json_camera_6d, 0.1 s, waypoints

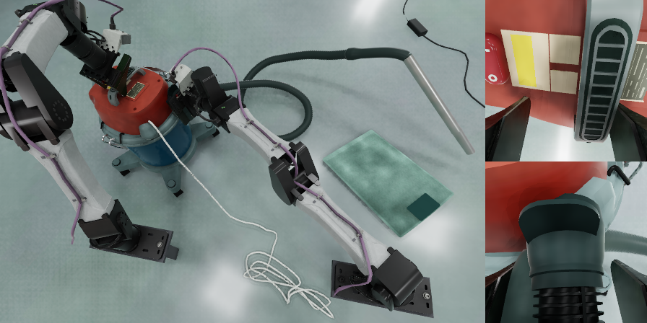R -197 -191 852, -78 -27 57, 52 -79 34, 84. L -387 -224 775, 17 18 97, 89 39 -23, 72. Camera 1000, -9 -43 -90
{"right": {"position": [-0.197, -0.191, 0.852], "rotation": [-0.357, -0.556, -0.750, 0.519, -0.786, 0.335], "gripper": 0.084}, "left": {"position": [-0.387, -0.224, 0.775], "rotation": [0.421, -0.902, 0.099, 0.891, 0.391, -0.229], "gripper": 0.072}}

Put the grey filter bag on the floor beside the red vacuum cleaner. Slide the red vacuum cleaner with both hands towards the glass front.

{"right": {"position": [-0.197, -0.195, 0.845], "rotation": [-0.360, -0.551, -0.753, 0.518, -0.789, 0.330], "gripper": 0.085}, "left": {"position": [-0.379, -0.223, 0.774], "rotation": [0.434, -0.896, 0.092, 0.879, 0.399, -0.261], "gripper": 0.072}}
